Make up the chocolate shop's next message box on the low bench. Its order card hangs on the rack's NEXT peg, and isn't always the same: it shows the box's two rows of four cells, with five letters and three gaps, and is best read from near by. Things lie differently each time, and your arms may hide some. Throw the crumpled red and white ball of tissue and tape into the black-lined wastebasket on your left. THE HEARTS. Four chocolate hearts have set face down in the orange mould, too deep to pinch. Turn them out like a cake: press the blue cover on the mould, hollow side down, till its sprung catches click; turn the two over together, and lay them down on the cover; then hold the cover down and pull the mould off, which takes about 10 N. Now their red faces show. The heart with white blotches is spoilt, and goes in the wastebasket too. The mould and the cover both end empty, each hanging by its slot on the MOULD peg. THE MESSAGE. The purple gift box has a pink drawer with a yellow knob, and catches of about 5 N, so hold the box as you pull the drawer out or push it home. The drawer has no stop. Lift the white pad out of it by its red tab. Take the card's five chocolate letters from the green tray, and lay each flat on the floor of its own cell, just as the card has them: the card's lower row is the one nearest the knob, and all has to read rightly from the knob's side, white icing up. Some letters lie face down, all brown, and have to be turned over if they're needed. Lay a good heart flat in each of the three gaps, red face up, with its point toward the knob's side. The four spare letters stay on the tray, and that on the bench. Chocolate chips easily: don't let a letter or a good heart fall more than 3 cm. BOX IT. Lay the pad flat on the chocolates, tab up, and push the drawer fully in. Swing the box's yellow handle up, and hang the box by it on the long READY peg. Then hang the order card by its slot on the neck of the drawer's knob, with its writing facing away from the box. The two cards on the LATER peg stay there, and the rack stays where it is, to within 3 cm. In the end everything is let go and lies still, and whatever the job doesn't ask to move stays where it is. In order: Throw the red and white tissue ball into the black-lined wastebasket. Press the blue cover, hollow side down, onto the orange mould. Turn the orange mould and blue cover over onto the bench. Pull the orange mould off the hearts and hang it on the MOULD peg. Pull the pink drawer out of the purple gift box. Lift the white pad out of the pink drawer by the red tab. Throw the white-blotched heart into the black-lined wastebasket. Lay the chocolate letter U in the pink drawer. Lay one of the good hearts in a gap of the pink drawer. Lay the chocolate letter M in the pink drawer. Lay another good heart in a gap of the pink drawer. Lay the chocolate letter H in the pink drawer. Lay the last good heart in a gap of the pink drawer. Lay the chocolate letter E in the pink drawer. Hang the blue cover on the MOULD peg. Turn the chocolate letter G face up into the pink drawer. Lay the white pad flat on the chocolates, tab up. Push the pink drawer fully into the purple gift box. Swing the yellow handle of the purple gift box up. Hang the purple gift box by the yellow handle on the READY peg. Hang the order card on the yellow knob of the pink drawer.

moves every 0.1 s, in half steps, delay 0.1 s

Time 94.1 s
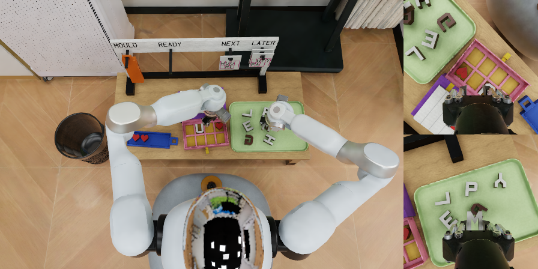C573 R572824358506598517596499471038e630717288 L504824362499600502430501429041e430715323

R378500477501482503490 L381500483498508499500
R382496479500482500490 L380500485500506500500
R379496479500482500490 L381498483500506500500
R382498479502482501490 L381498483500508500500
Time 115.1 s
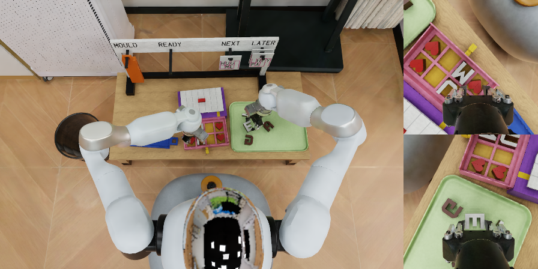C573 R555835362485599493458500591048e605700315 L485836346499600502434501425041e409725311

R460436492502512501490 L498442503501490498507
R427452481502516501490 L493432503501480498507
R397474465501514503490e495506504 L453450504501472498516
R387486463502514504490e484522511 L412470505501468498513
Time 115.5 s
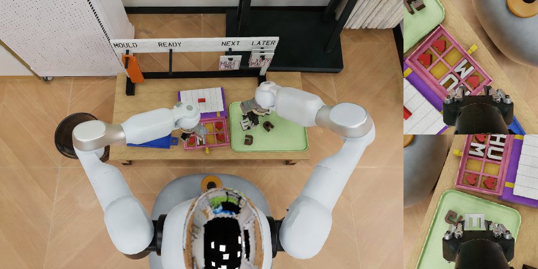C573 R547825360485599495470500595048e607695313 L482826346500600502442501418048e405721309

R377498455501514503490 L385488504498464499519
R381500453501514503490 L390496503498466499514
R385508457501512503490 L390502503500466500520
R396518459499512502490 L390506503500464500514
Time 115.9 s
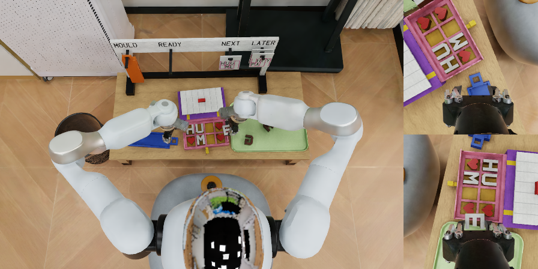C573 R525825353484599499482498598048e602700317 L460824347500600501464501407070e391718298

R417520467499510502490 L395516503498466499518
R440516475501508503490e459510517 L399526504498468499512
R470506488e470484514 L422528504499474502513
R494498499 L442524502499480502508
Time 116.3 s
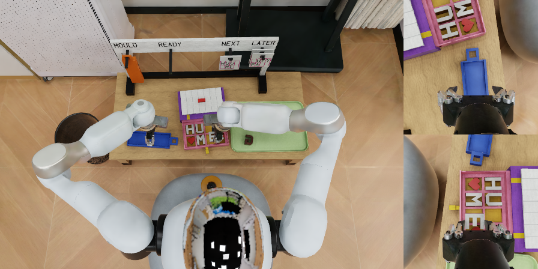C573 R510829346482598500490498600048e594706320 L440827348500600500486500401090e383717288

R500496507 L474512500500490500500
R497496505e492488505 L488504500
R497496505e492488505
R500494507
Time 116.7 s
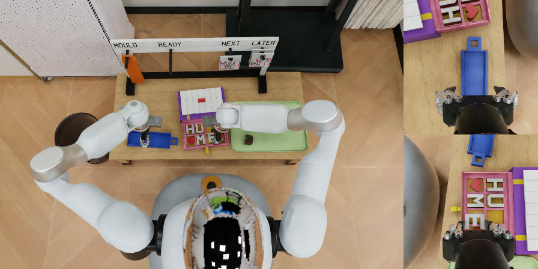C573 R510829346482598500490498599048e592704321 L434830348500600500493500400096e381717286

R500496504
hold
hold
hold
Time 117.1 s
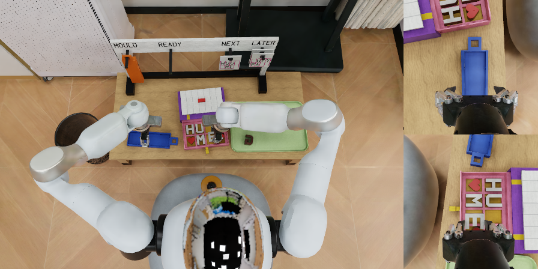C573 R510829347482598501490497599048e592703321 L434830348500600500493500400096e381717286

hold
hold
hold
R493516500 L506516499
R488530500 L513532498
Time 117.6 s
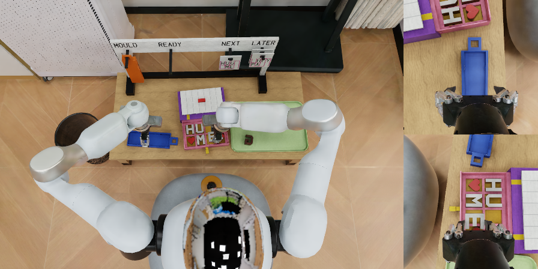C573 R509829347482598501490497599048e591703321 L435830348500600500493500400096e381718286

R493526493e472494511 L507524497
R499520494e472482511 L502522497
R504514505 L500526500
R505514503 L502526497
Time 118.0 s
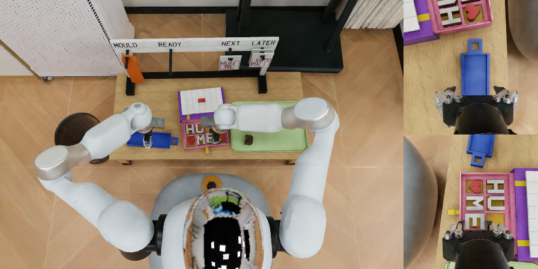C573 R508833347482598501490498599048e587703323 L437835348500600500493500400096e383720287

R501512498 L499522497
R500510496e479486508 L498518499
R499510497e476480509 L497518498
R505506503 L496516500
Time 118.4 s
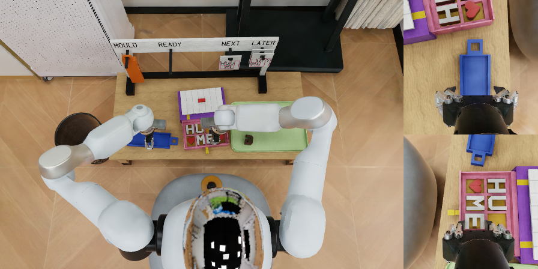C573 R507836346482598500490498599048e585702324 L438839348500600500493500400096e384722288

R505508503 L496512500500500500495
R502512501 L496510500500500500495
R501510498e483492504 L497506498500500500472
R500506496e482486506 L497502501500500500475
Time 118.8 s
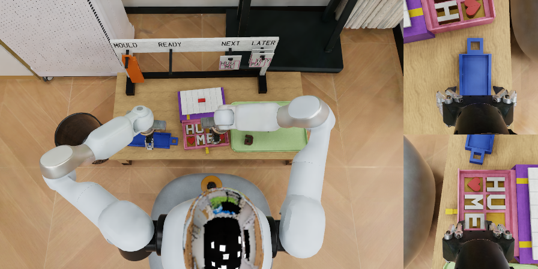C573 R508837347482598501490498599048e583701324 L438841348500600500493500400088e384723288

L497500501500500500483
L497500501500500500490
L497500501500500500490
L497500501500500500490
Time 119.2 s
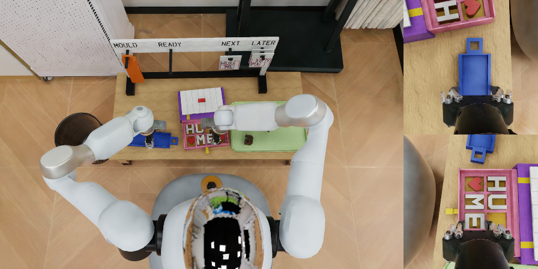C573 R508837347482598501490498599048e581699325 L438841348500600500493500400078e384723288

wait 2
R500500500500498500514 L498482499
R500500500500498500508 L498460499
R500500500500500500505 L501450510509490489490
L503452518520480479490
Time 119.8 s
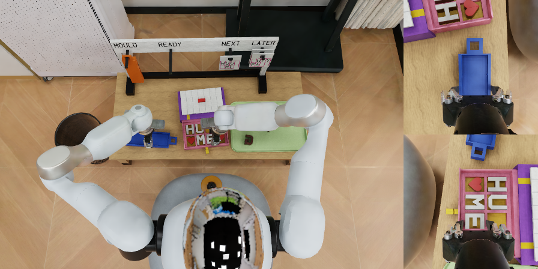C573 R508837347482598501489498599055e581699325 L437837348502600501494501400078e382721285

R502482501e494476501 L494450517525474475490
R500462500e497460501 L501442514528470470490
R503442502500502496500 L498442518531470470490
R506434499499508494500 L497446517529470468490
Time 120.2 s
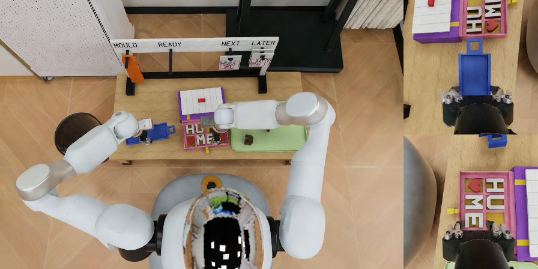C573 R508833347483599500490498600055e581694325 L436826353519596523517519403078e374716270

R544450497499512494500 L497452520529470468490
R588470495500514493500 L493456526530470471490
R613490492497516489500e544452478 L492460532529468468490
R612496489497514489500e533452481 L490462539531466465490
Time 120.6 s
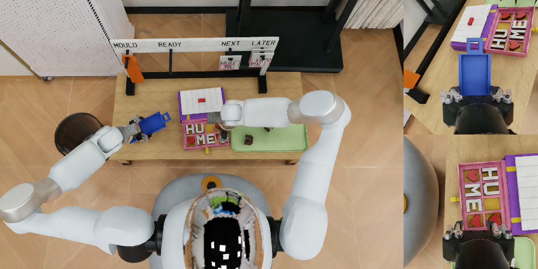C573 R520824346488599501500499600055e588686322 L435815359532581549545533417078e369710256

R616500494499514490505 L485468547533466466490
R616504491498516492506 L485474552531466465490
R607510491498514492506e529474480 L483480555531466465490
R600514491499514490500e513474487 L483484558530466467490
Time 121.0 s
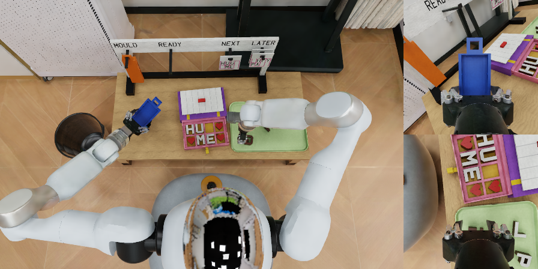C573 R543825345495600501510500599060e597680317 L432807371534556576574534442078e368711252

R581514494499510490500 L485486559531464465490
R558516494499508494500 L486486562531464465490
R529508499 L485488559531466465490e530588521
R512504500e471480508 L484482561534466464490e539598517
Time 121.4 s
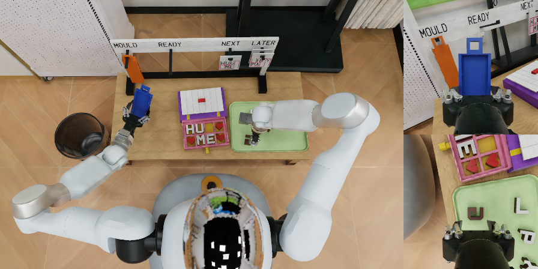C573 R558827344500600500517500599062e598677316 L428802384522527594593523471078e372722257

Re459474513 L483486555529468468490
R507498504 L487488551525472471490
R505500503 L490488539520478479490
L493492526513484487490
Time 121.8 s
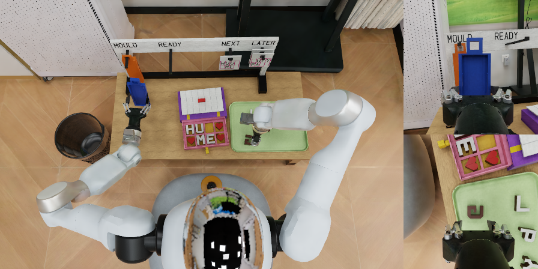C573 R558827344500600500517500598062e594674317 L425799395504504600600504496078e379739261

Re474486508 L496494514507494493490e519530493
Re474486508 L500496507e507518488
R505498503
hold
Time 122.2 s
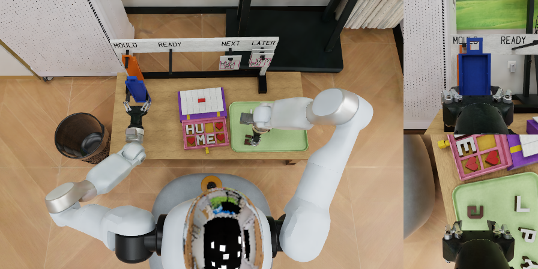C573 R558828344500600500517500598062e592673318 L424798397499500600600500501078e383745261

L504498500
L504498500
L504498500
L504498500
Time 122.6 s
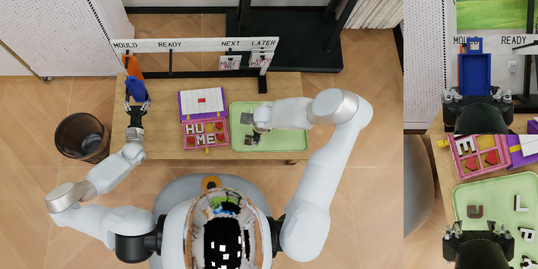C573 R558828344500600500517500598062e592673318 L424798398499500600600500501078e383745261

hold
hold
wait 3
R492516502 L484496511
R483530504 L469492523497500501490
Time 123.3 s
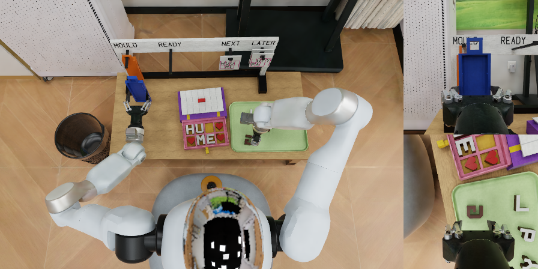C573 R558828344500600500518500598062e591673318 L424798398500500600600499500078e383745261

R482540503499498502500 L454486533
R485540505 L453482534e503506495
R495538504 L468492532e509516494
R497534501e484526511 L479498527
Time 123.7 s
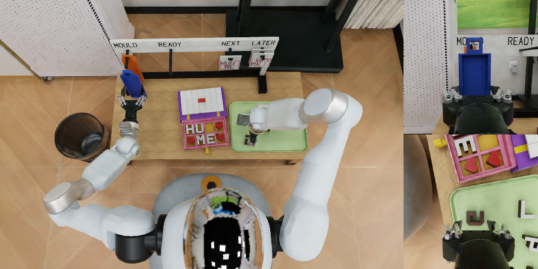C573 R555835345500600500517500599062e588679321 L418796404501501600600500499078e383744261

R500522500501500498496e488516509 L491502525
R502512501 L492498528
R502506501500500500476 L493498531
R500502500500500500478 L493498531e520524505
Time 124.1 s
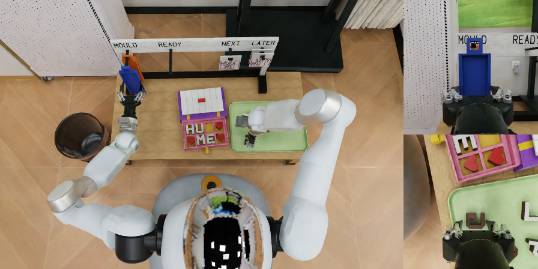C573 R555839345500600500517500599056e587682322 L417796409500501600600500500078e385747263

R502502501500500500485 L493498519e515522498
R502502501500500500490 L491502515
R500502500500500500490 L492506516
R500502500500500500490 L496502518
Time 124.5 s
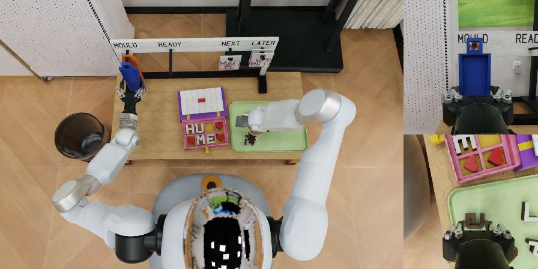C573 R555839345500600500516500599048e587682322 L417796413500501600600500500078e388750264

L492500516
L494506513
L494510510e516520501
L495512509e517520496
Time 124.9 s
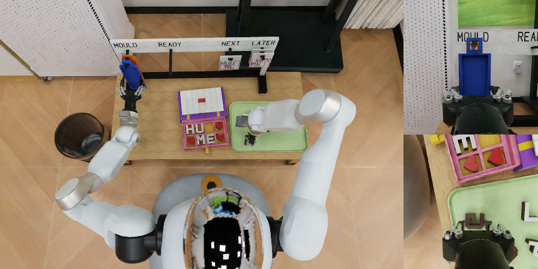C573 R555839345500600500516500599048e587682322 L417797416500501600600500500078e389751266

L491510504
L493506500
L496502500
hold
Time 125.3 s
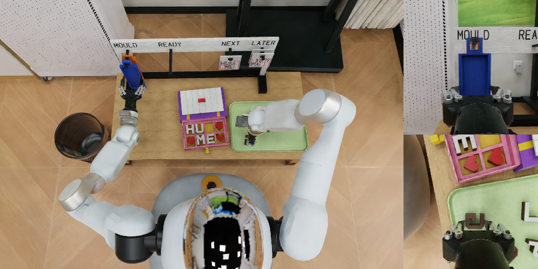C573 R555839345500600500516500599048e587682322 L416798417500501600600500500078e391753265

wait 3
R500484500 L498500499500498500517
R500468500 L498500499500498500517
R499454502501498517490 L503500499500500500513
R497452501502498532490
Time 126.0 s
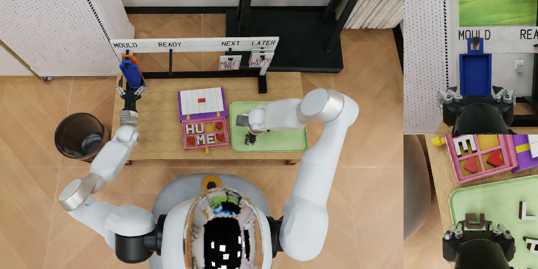C573 R554835345497600501516500599048e589679320 L416798417499501600600500501092e391753265

R503450499503500542490 L504500479
R489446498505496550490 L503500457
R478450498503498551490 L500502439491510492500e465478443
R461454499503498551490e584530448 L503502431482518484500e452460433
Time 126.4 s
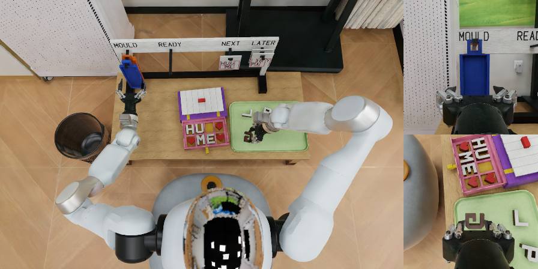C573 R551824345465594502512502599048e606676311 L417798411501502600600499499093e388751261

R449462503506498551490e569550456 L516496425477524476494
R444468503505498553490 L545494424471530470494
R443470500503498551490 L573498427470532469492
R447472505503498551490 L592496435470534469495
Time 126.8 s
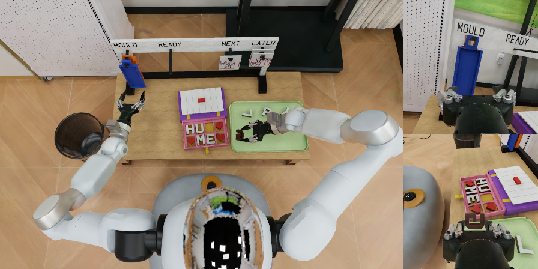C573 R539816345431573504508503600048e619685303 L422799396521519596596477483088e378740250

R446472504503498551490 L601500435468534468493
R447476502505498550490e518600483 L594498438468534468495
R447476502503496551490e513612480 L594500438469534467492
R446472504502498553490 L591498441469534467494
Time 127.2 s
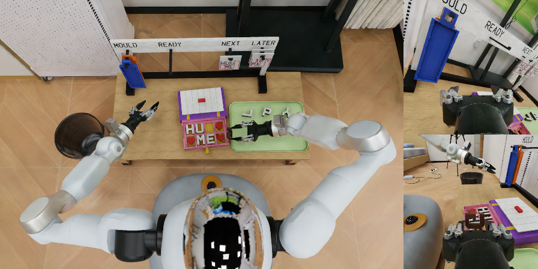C573 R527808344409541502503502600048e622703300 L443800382551532580580449469081e374733248

R449478506504500547490 L591502441466534467492
R450480502504498543490e499650441 L587504443466532467495e517532515
R467482508502502534490 L590504442468532468493e523544519
R478488512500504526490 L587502446468532468495
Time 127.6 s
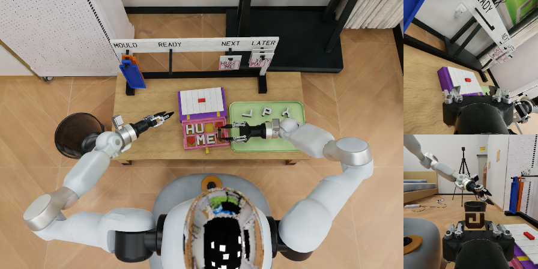C573 R516802344400509500500501600048e621727294 L464800368577533555555423468072e376736251

R488492509502502513490 L587502446467532466493
R496498507 L589504447467532466495
R502498504e503524476 L589508444466532467492
Re503530472 L587508446465532469494e531500594
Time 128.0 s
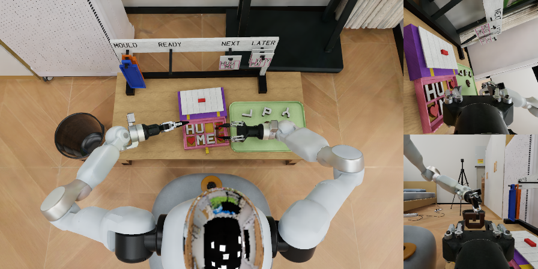C573 R513801345400501500500500600048e619736290 L484800354595520526526406479065e383744260

R501496506 L577510451470528472493e524472613
R501496503 L567518452475528480500
L546520463481522488500
Re500530474 L531514477486514492500e528486562
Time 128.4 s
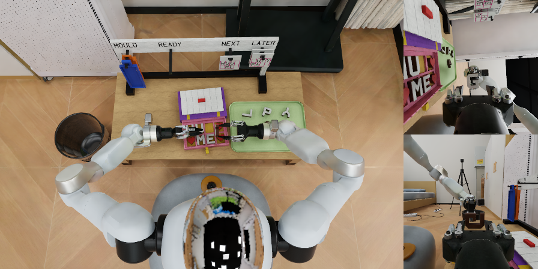C573 R514801345400500501501500600048e620739287 L500799344600502504502400496058e389744278

R499504497e500530474 L511510490492506498500
L502512497
L496504502
hold
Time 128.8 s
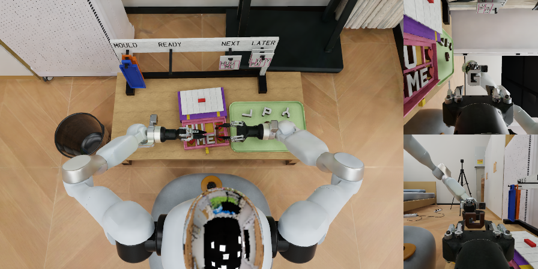C573 R513801345400500501501500600048e620742285 L503801342600500500500400500058e392742284

hold
R502502497
R502502497
hold
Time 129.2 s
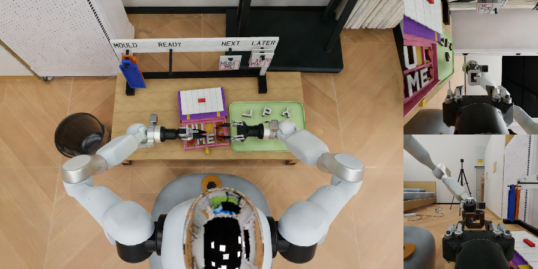C573 R514801345400500501501500600048e620742284 L503801342600500500500400500058e392742284

hold
hold
L516502505
L531502510
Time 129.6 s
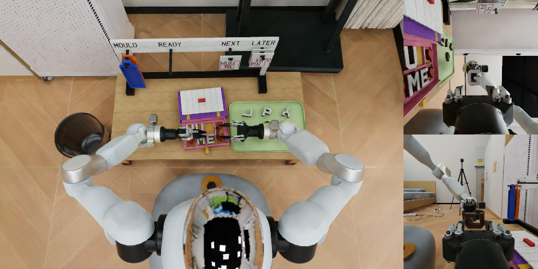C573 R514801345400500501501500600048e620742284 L503801343600500500500400500058e393742285

L539498510503502499494
L531498510503502499494e518490535
L523500509e515482537
L518504502
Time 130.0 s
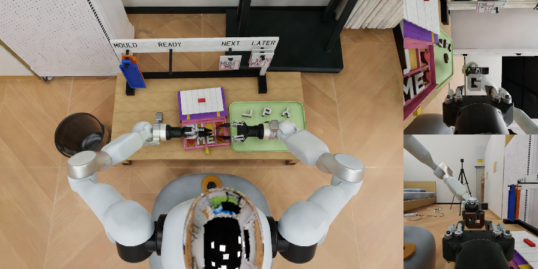C573 R514801345400500501501500600048e620742284 L509801345600500499500400500053e396742289

L515502498
L514502499
L516498501e510484525
L519498500e513480529
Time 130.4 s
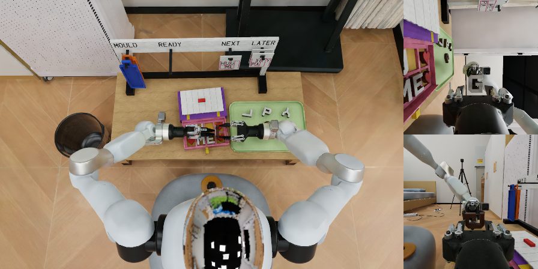C573 R514801345400500501501500600048e620742284 L512801345600500499500400500052e397741291

L518500494
L513500494
L507498497501500498475
L503498499501500498475e507484519
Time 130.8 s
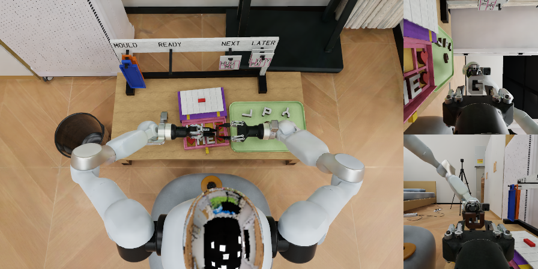C573 R514801345400500501501500600048e620742284 L514801345600500499500400500048e398739295

L503498499501500498483e509480524
L504502498502502501490
L504502498500500500490
L503502499500500500490
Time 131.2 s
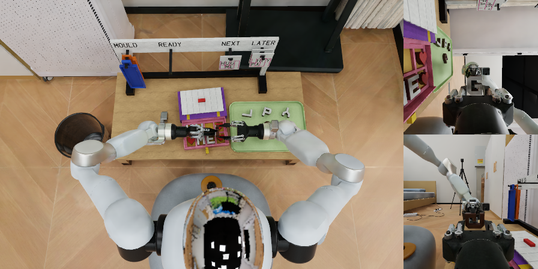C573 R514801345400500501501500600048e620742284 L515801345600500499500400499038e399737297

hold
hold
hold
hold
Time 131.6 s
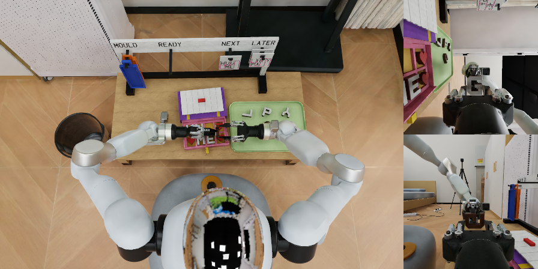C573 R514801345400501501501500600048e620742284 L515801345600500499500400499038e399736297

hold
R499500502500500500516
R499500502500500500516
R500500500500498500513
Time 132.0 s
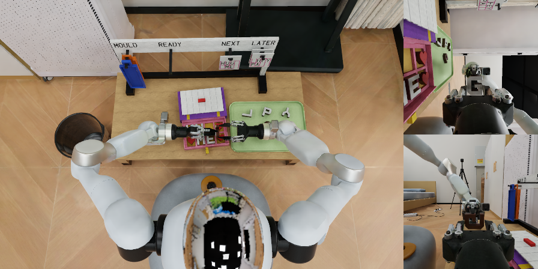C573 R513801345400500501501500600054e620743284 L515801345600500499500400499038e400736298

R503502502e497520482 L496498502e505482515
R526502504e503522472 L486500503e502478515
R548502502 L477504500
R560508506496506495500 L478510505500498512490
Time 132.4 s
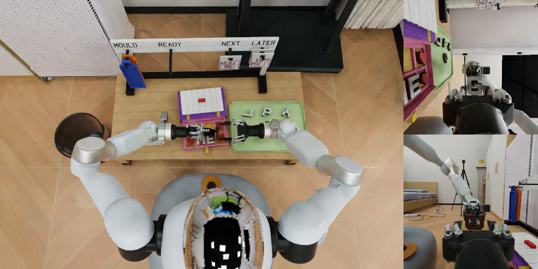C573 R516800345400499500500500600063e621744281 L514801345600500498500400499038e400734299

R558510512494510491500 L482512510498496522490
R547510512485520482500e546476448 L493510512498498534490
R537510516478530470500e559458435 L497518512498498546490e475422513
R532502513477532469500 L501516514497498550490e482418517
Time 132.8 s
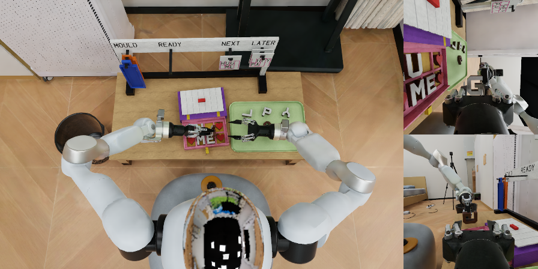C573 R527804349402511513514508599063e627740275 L510807347598522501522402501038e395726299

R526498511476530471500 L500520512498498553490
R524500510477530469500 L501520510499498551490
R527500514478530467500 L502520513499498551490
R527500514477530469500 L504522512497498550490
